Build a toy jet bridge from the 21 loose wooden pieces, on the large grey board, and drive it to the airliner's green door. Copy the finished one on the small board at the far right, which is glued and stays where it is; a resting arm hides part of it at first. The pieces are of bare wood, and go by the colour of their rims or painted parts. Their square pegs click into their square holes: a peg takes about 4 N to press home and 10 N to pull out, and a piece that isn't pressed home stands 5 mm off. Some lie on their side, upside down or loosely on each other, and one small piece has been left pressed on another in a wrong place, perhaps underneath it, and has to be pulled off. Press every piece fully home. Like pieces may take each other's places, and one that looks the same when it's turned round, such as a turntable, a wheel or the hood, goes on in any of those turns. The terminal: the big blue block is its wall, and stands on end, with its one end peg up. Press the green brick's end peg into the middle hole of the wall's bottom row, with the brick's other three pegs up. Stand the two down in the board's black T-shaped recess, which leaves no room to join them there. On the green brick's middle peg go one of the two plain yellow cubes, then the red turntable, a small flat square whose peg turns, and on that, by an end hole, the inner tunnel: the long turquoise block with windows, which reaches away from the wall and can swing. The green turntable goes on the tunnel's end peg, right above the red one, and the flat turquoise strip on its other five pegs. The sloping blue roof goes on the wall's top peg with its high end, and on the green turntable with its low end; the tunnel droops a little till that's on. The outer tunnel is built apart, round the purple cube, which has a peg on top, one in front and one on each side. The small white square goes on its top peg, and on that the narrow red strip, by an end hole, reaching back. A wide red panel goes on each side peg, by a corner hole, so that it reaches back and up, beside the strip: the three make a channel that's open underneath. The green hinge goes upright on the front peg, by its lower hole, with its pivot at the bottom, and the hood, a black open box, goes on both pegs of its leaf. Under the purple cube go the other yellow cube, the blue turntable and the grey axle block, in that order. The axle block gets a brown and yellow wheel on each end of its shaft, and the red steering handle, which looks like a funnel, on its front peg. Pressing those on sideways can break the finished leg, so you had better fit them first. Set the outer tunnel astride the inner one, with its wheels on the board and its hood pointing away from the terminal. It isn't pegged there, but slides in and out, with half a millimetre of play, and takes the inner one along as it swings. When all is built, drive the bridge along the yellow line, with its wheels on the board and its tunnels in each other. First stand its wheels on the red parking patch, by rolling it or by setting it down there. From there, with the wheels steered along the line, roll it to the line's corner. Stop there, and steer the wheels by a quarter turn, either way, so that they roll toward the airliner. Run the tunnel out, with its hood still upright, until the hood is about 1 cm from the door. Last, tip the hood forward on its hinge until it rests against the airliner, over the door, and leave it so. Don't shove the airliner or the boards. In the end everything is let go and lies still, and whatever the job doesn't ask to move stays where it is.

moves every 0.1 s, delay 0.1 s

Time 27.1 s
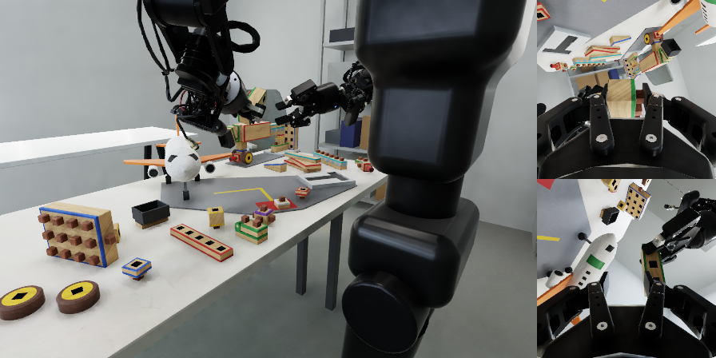C517 R499516443409526467499578562050e607461493 L485520438522539589408478532044e466444341

L508515509500498497490
L508513508499499497490
L507510507
L505508506500499499490
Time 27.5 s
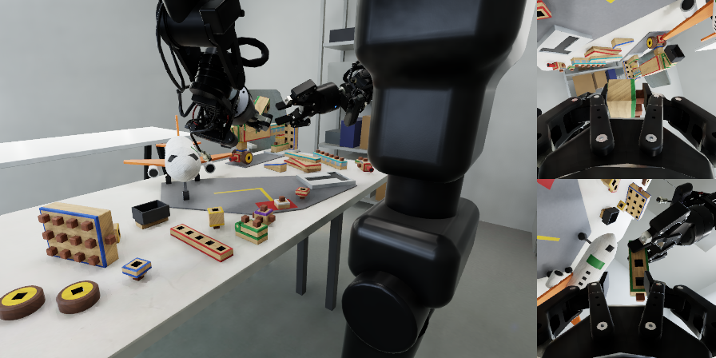C517 R499516443409526467499578562050e607461493 L487525441522539589407481531044e466448345

L504508505
L505507504500499498490
L505506504
L504506504
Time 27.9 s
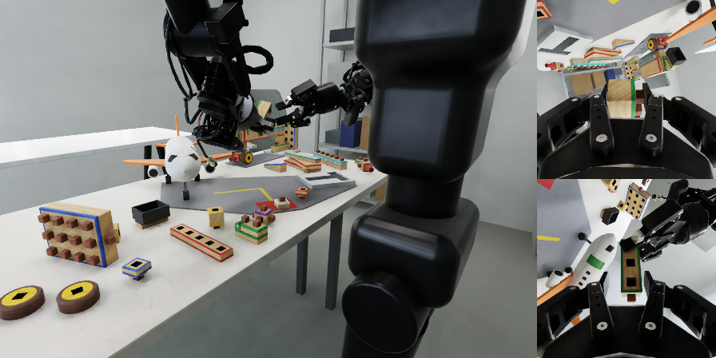C517 R499516443409526467499578562050e607461493 L488527442520539590406483529044e466450347

L503505503500500499490
L502503502
hold
hold
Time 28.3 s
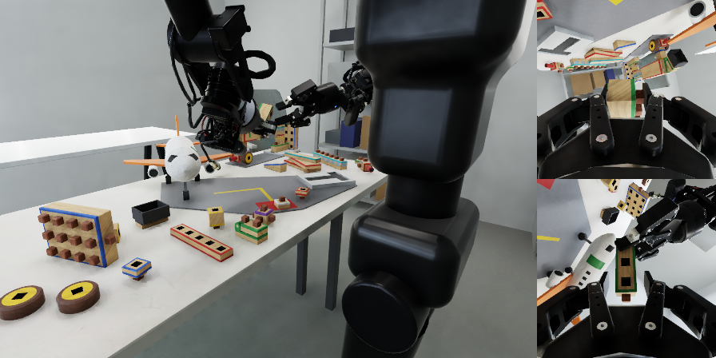C517 R499516443409526467499578562050e606462493 L489529443521539590406483529044e466452349

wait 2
R492502498
R486504495
R485503494
R487501495
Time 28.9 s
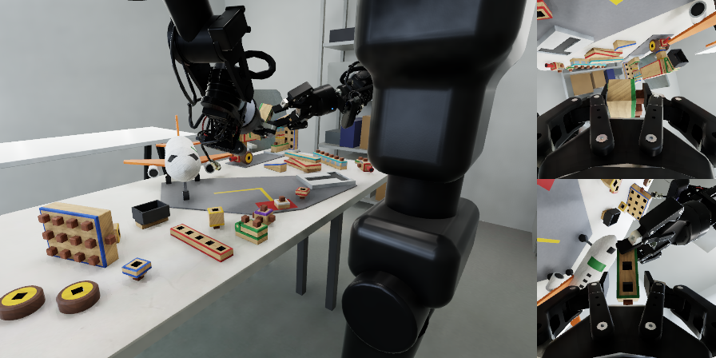C517 R495519442410527467500578562050e603463493 L489529443521539590406484529044e466452349

R489500497
R490499497
R491499498
R493499499
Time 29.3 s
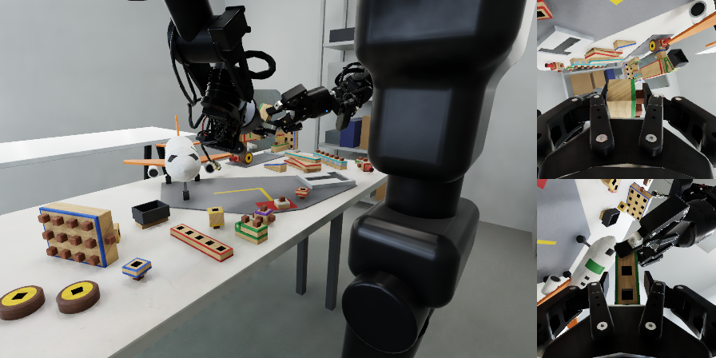C517 R492519441410526467500578562050e600465492 L489529443521539590406484529044e466452349

R493499499
R492499498
R492499498
R494498499500500502460
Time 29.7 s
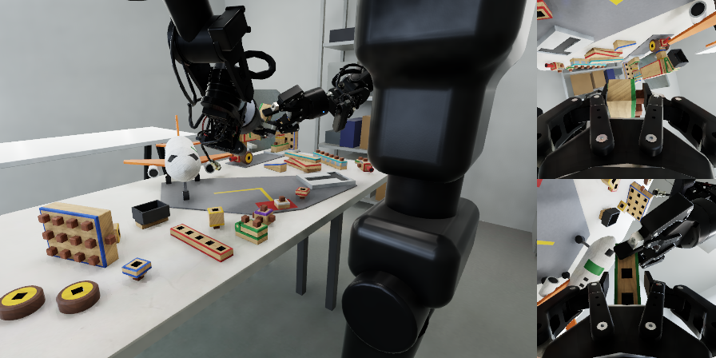C517 R490520440410526467500578562050e598466492 L489529443521539590406484529044e466452349

R497498500500500501460
R498498500500500501461
R499498500500500501468
R499498500500500501468
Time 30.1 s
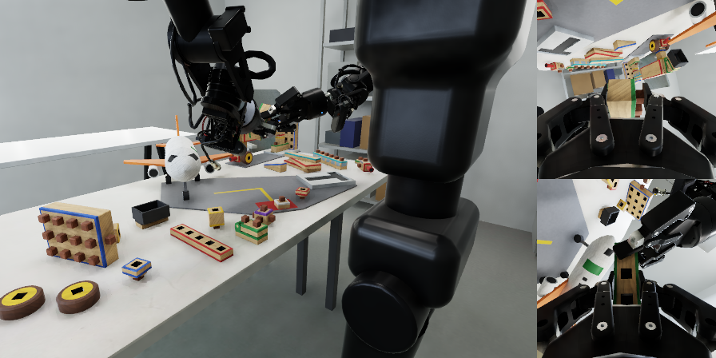C517 R490520440409526467499578562032e598466492 L489529443521539590406483529044e466452349

R499498500500500501468
R499498500
R499498500
R499498500
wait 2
L500500500500500500520
L500500500500500500520
L497494487499500500517
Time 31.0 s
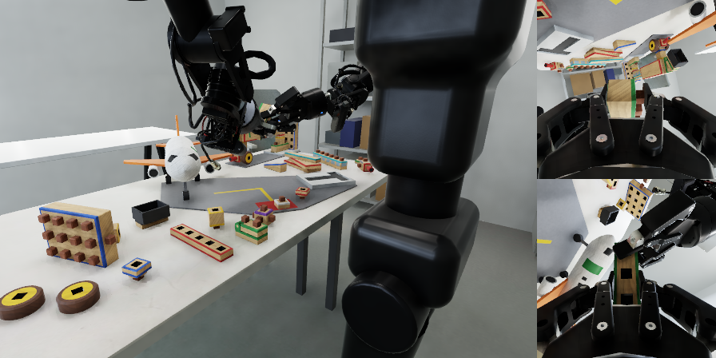C517 R489519440409524467498578562032e598466492 L489529443520538590406483529058e466451347

R501502500 L495488473
R501502500 L491488472
L480494477499492501507
L470499480498486501507
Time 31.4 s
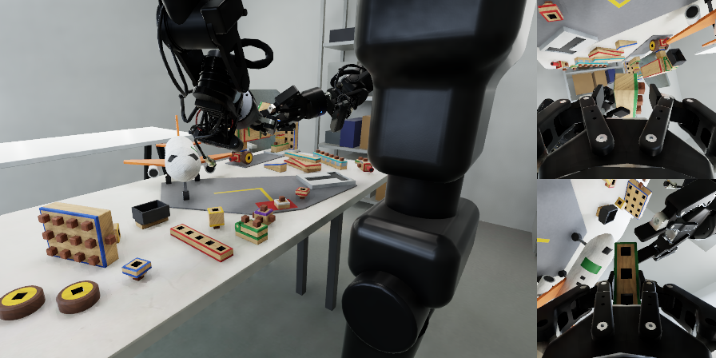C517 R489519440409524467498578562032e598466492 L486525434518539590405484526063e466447340

L474501484497488501505
L473504486497487500500
L467505487496484500500
L476505490497489500500
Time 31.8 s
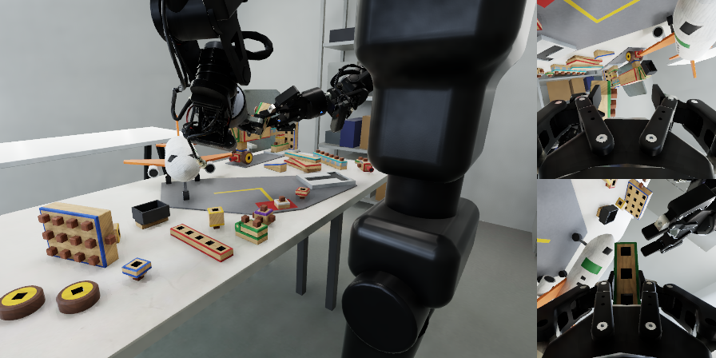C517 R489519440409525467498578562032e597466492 L474526428499544590402484507067e467446335

R499505492503494500490 L477504490497489500500
R499509485506488501490 L469505487497484500500
R499506489505491502490 L477504490497488500500
R499508490506491501490 L479505488497489499500e501503490
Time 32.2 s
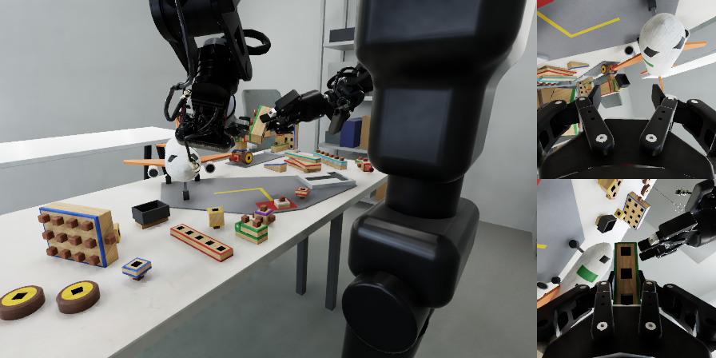C517 R490522436413526459491575566032e595466491 L464528423484547587402484491068e467446333

R499512485508488500490 L472505485497485499500e502503489
R498508489506492500490 L477505486497488499500
R499509490507492500490 L479505487497489498500
R500514488510490499490 L472505483496485498500
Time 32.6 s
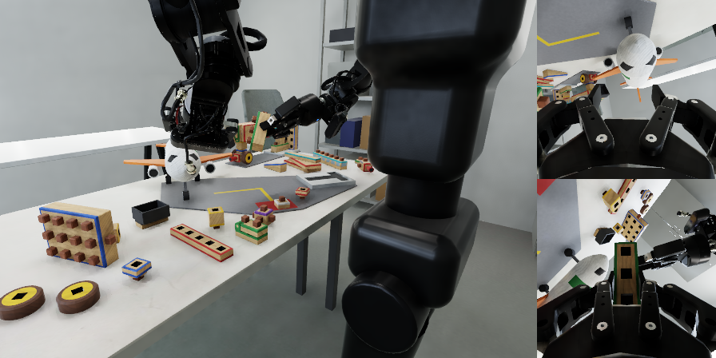C517 R491528430420533449481566572032e589466490 L453530417469552579405486472068e467446330

R499510491507492499490 L478503486497489499500
R499511492508493498490 L479503486498489498500
R500517492512493497490 L472505481497485497500
R500512493509495498490e492501497 L478504485497489499500
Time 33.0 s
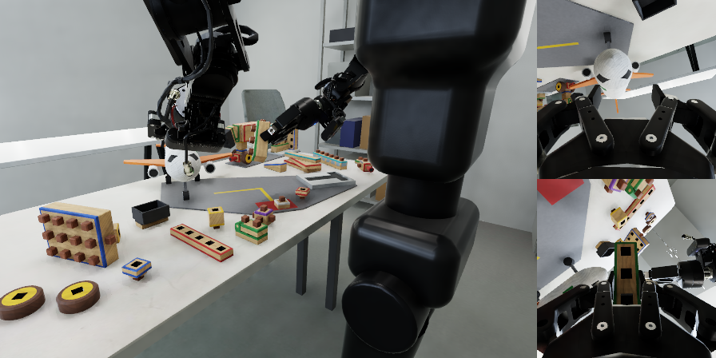C517 R491534426427543446475557579032e586465489 L444532410457556571411487456068e467446329

R499503497503498500490e499503499 L479504484497489498500
L474506479496485496500
L478502485497489498500
L480502485498489497500
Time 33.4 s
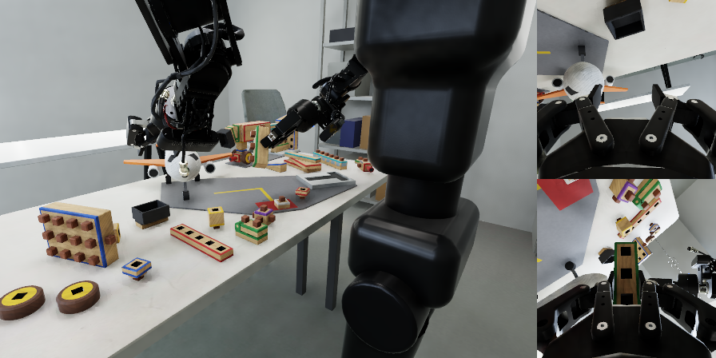C517 R491535426428544447475555579032e584465489 L437534404450561561418489444068e468445329

L475505478497485495500
L480503483498489497500
L481502483498490497500
L477505477497486494500
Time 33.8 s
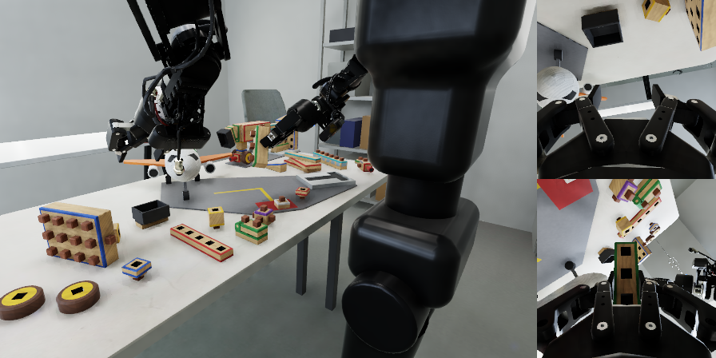C517 R491535426427543447475556579032e584465489 L429537395444568548430492429068e468445328

L481502483498490496500
L482502483499490496500
L479506476498485493500
L483503483499490496500
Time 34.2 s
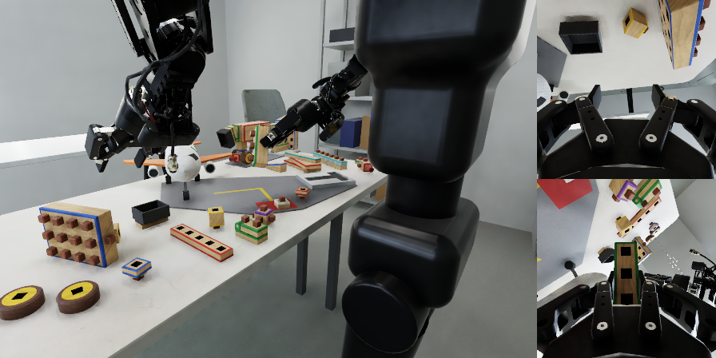C517 R491535426427543447475556579032e584465489 L422539387443573537442495419068e468444327

L484502484499491495500
L482506477498487491500
L483502483499490495500
L486501486500492496500
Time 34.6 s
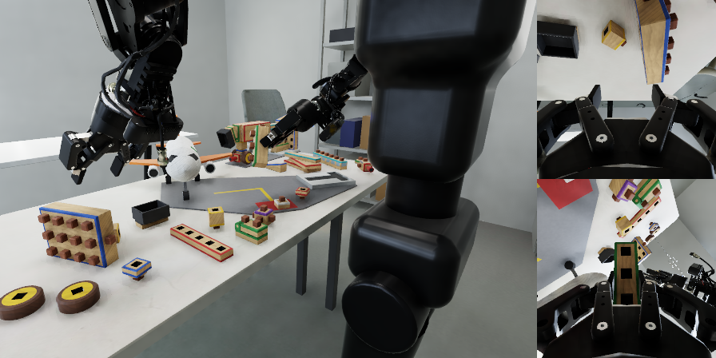C517 R491535426427543447475556579032e584465489 L418541381446579528453499412068e468444326

L488504484500491493500
L486503483500491494500
L490501488500494497500
L493504490500495497500
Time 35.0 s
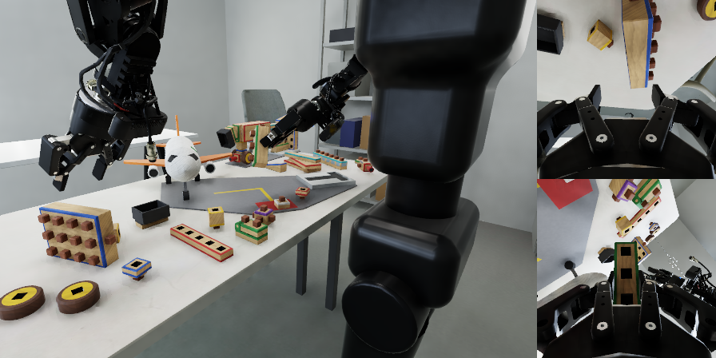C517 R491535426427543447475556579032e584465489 L414542376449583523462502407068e468444326

L495506492500496497500
L496507493500497497500
L497506495500497497500
L496505494500497498500
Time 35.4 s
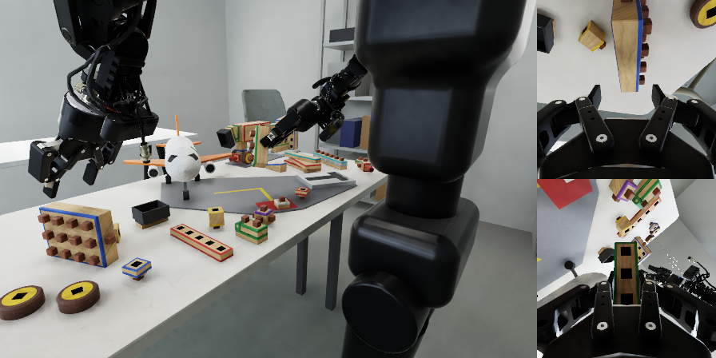C517 R491535426427543447475556579032e584465489 L412544373451585520467504406068e468445326

L497505495500498498500e500510496
L498506495499498497500e500511495
L498505493499497498500
L498503495
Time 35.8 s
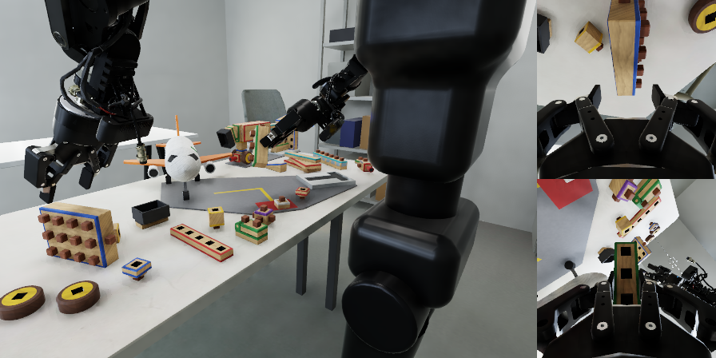C517 R491535426427543447475556579032e584465489 L411546372453586519469504405068e468448326

hold
hold
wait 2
L498509500
L497516501
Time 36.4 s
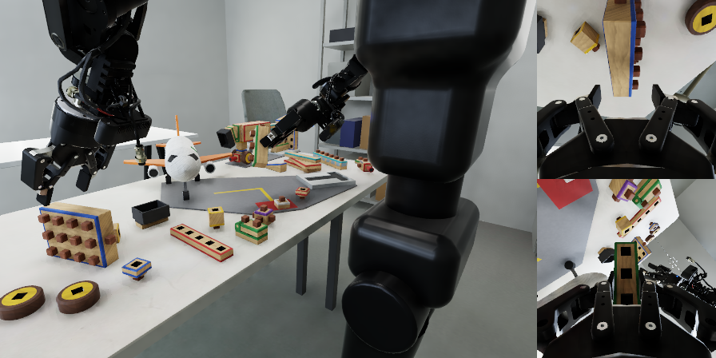C517 R491535426427543447475556579032e584465489 L411548372453586519470504405068e468449327

L498516502
L498514501
L497512500e500514499
L498510500e501515497
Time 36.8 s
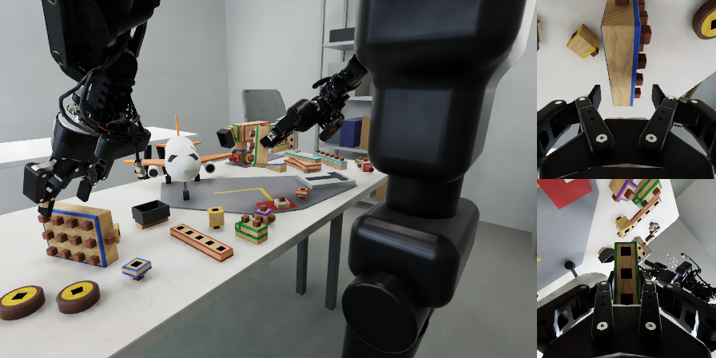C517 R491535426427543447475556579032e584465489 L409553373453586519470504405068e467453328

L499510499
L500507499
L499505500
L499506501
